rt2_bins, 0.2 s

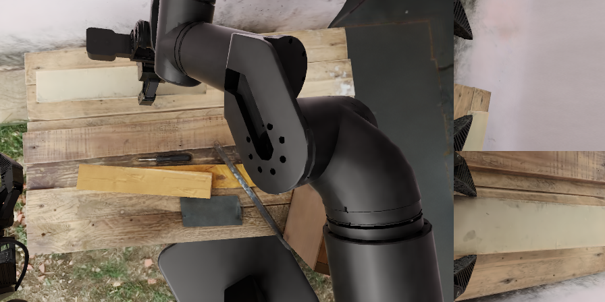R 611 -134 49, 20 41 -89, 89 -45 0, 78. L 593 211 167, 96 -17 -24, -17 -99 2, 95. Camera 305 -210 758, 7 -4 -100, -50 -87 0

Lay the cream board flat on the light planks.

0 131 127 108 128 127 129 155 128 128 128 128 128 128 0
